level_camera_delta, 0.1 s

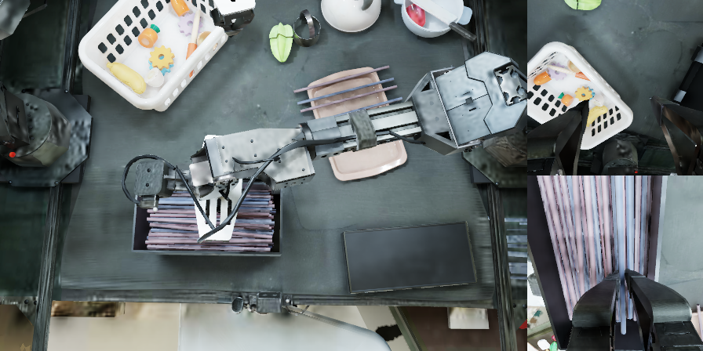R -88 686 100, -14 99 -6, 2 7 100, 3. L -70 558 367, 0 100 1, 26 1 -97, 61. Camera 838, -3 98 21, 100 3 0

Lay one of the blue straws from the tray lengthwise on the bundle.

R504504496500499500497 L500500500500500500500
